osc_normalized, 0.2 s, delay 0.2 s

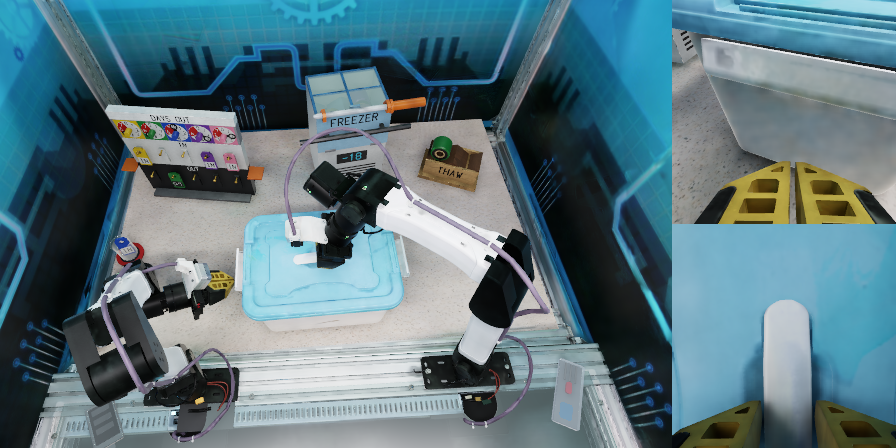R 211 10 196, 0 39 -92, 100 4 1, 24. L 193 218 116, 36 -89 -27, -93 -38 1, 0. Camera -183 2 945, 53 -3 -85, -5 -100 0

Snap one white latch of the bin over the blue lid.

[0.004, -0.001, 0.000, 0.000, 0.000, 0.000, 0.78, -0.006, -0.034, 0.002, 0.000, 0.000, 0.000, 1.00]
